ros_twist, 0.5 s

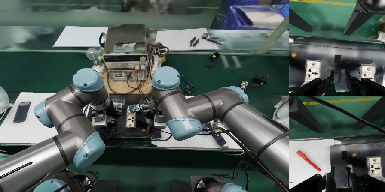R 304 -57 168, 0 0 -100, 8 100 0, 27. L 309 165 152, 0 0 -100, -8 100 0, 27. Camera 73 -3 755, 53 1 -85, 2 -100 0

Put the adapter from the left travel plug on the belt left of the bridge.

right_twist: {linear: {x: 0.046, y: -0.269, z: 0.064}, angular: {x: 0.00, y: 0.01, z: -0.89}}
right_gripper: {position: 0.088}
left_twist: {linear: {x: 0.064, y: 0.071, z: -0.001}, angular: {x: 0.00, y: 0.00, z: 1.06}}
left_gripper: {position: 0.066}
